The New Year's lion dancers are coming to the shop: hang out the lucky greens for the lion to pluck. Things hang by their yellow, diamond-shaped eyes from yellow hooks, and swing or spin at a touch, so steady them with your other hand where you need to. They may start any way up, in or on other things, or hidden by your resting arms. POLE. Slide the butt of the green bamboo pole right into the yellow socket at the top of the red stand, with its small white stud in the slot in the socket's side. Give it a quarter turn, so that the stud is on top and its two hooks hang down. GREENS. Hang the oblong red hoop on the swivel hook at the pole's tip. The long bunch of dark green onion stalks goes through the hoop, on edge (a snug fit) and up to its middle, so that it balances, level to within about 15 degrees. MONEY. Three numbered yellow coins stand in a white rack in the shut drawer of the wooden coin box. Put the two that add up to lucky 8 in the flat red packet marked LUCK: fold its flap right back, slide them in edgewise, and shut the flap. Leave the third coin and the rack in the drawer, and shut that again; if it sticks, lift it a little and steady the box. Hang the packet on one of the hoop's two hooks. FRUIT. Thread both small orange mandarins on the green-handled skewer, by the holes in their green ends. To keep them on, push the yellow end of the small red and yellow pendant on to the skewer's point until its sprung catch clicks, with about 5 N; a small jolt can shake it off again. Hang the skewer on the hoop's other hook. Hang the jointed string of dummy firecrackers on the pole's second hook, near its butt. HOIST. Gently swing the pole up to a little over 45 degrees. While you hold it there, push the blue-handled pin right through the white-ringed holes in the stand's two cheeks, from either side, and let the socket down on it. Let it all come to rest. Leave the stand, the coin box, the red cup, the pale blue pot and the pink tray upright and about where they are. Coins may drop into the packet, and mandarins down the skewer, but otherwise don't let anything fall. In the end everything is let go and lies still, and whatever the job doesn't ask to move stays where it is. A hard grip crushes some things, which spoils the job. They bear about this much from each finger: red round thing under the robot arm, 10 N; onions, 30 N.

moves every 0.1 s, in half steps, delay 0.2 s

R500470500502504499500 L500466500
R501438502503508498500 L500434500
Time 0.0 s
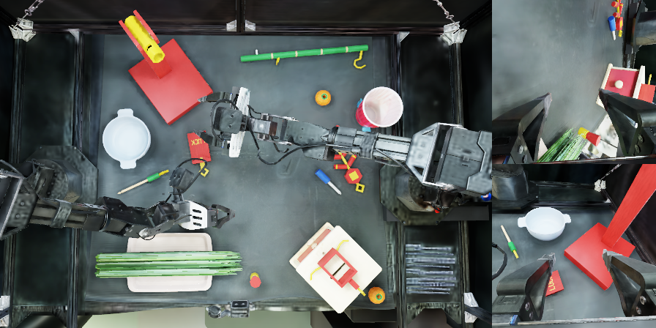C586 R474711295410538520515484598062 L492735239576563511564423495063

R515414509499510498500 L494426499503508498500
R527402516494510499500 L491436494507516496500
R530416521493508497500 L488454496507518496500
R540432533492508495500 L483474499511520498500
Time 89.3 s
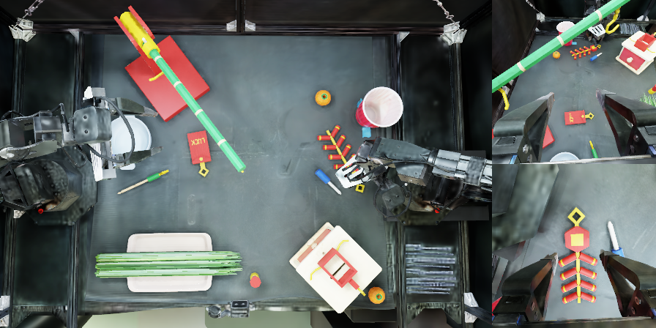C586 R576740265512598483413502451055 L463665279586550514515501401056

R505528492
R506524494
R503520493
R504518495
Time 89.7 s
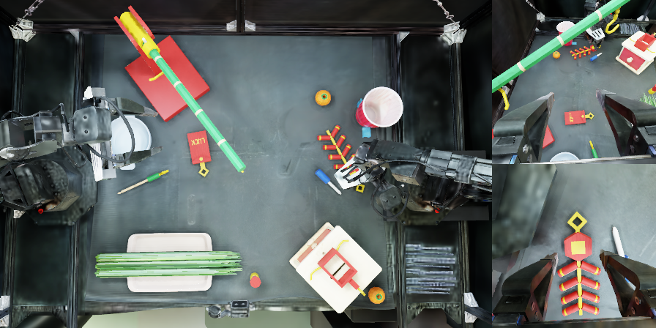C586 R577745264512598482413501451055 L463665279586550514515501401056

R501516494
R504516495
R504514495
R502508496
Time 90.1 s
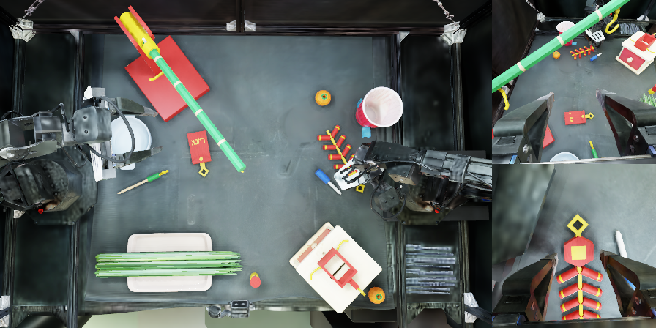C586 R577748264512598482413501451055 L463665279586550514515501401056

R502504496
hold
hold
R501500497500498500460
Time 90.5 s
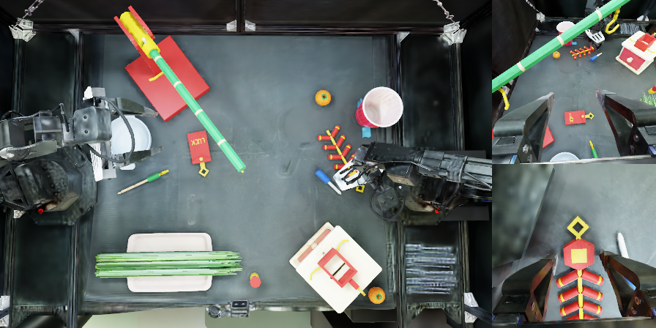C586 R577749263512598482413501451055 L463665279586550514515501401056

R501500497500498500460
R502500499500500500460
R502500499500500500463
R500500500500500500463
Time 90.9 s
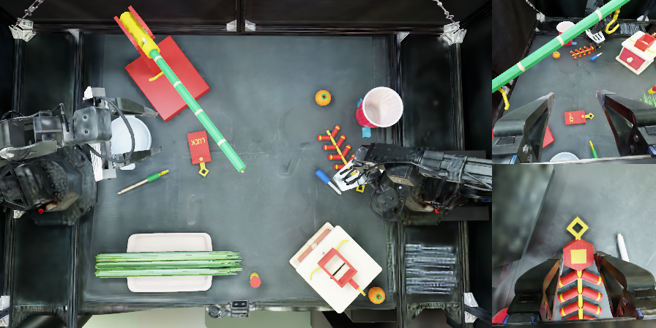C586 R577749263512598482413501450038 L463665279586550514515501401056

R500500500500500500463
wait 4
R499470503493500497490
R496440505490500495490
R488422515478502488490
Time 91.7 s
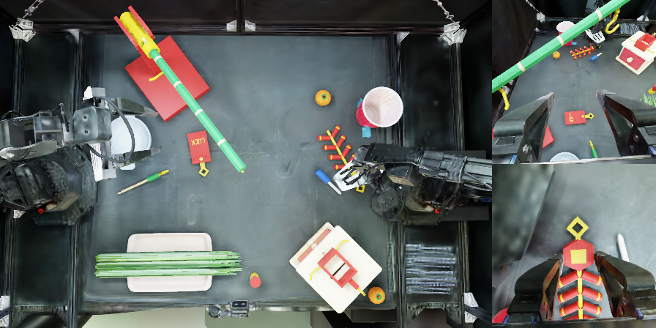C586 R578748262514597481414502449038 L463665279586550514515501401056

R482418521469504484490
R482418524464504480490
R481418522463504479490
R481418522463502479490
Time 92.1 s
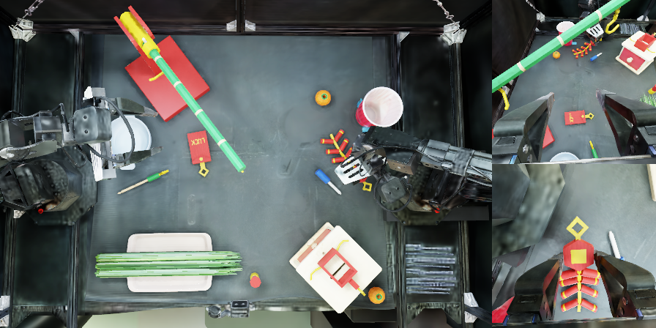C586 R578735264523591464414502449038 L463665279586550514515501401056

R481418522461502480490
R477418524461504480490
R474418526462506482490
R455426529461510487490
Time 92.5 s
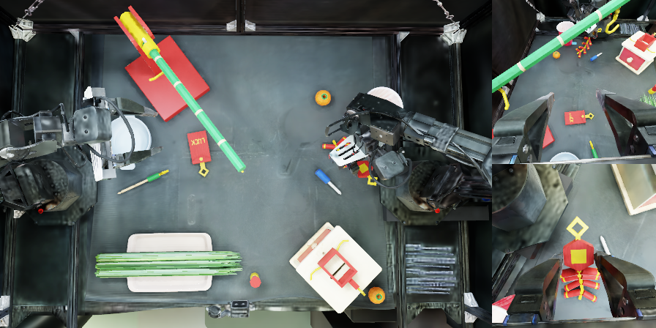C586 R575721267535575443414502449038 L463665279586550514515501401056

R438434530461514492490
R423452528468520499490
R415466526476524503490
R418474524483526506490
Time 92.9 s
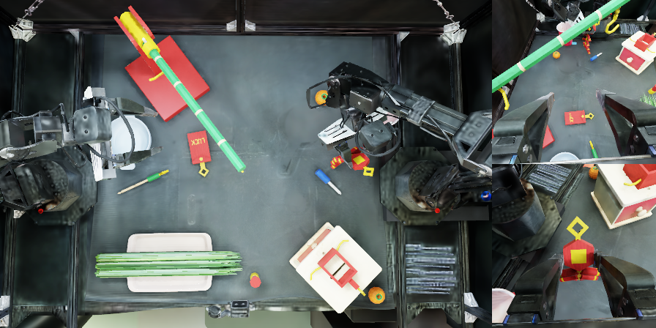C586 R566711271535556425411496455038 L463665279586550514515501401056

R418474524483526506490
R416474525481528507490
R424474522482526509490
R422472524482526509490
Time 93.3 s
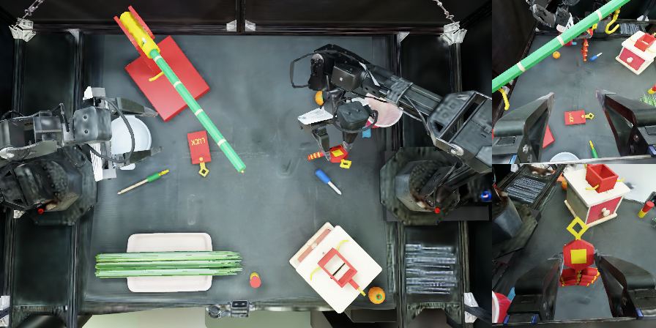C586 R551708274520545413405489472038 L463665279586550514515501401056

R417470522482526509490
R424470522484524508490
R423468521484524508490
R420466523482528509490
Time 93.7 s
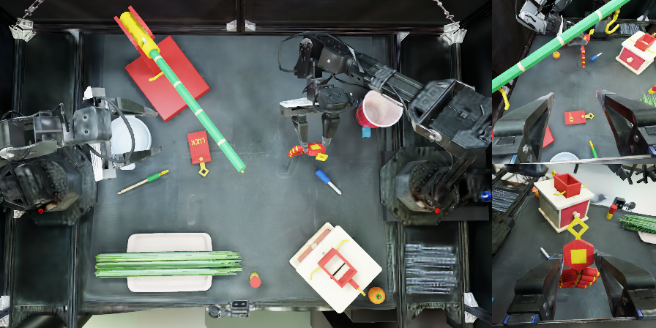C586 R539706276508536407402484486038 L463665279586550514515501401056

R427466523484526508490
R424466522482526509490
R418464524482528509490
R426466521485524510490
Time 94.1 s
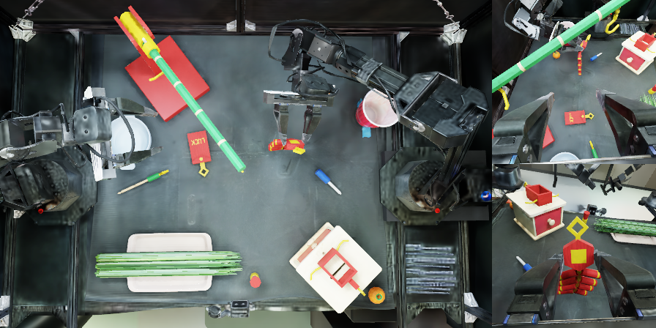C586 R527703279494524403402482502038 L463665279586550514515501401056

R426462521485524510490
R420458523483528511490
R426460519483524511490
R424460518483524511490
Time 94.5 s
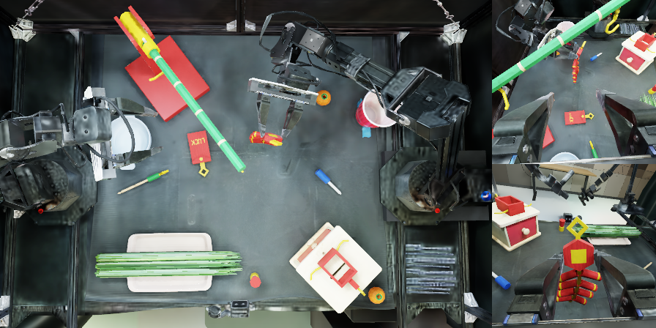C586 R514700282478513403404480519038 L463665279586550514515501401056

R419458518481526512490
R427456516485524510490
R426454514485524510490
R421452517483526511490
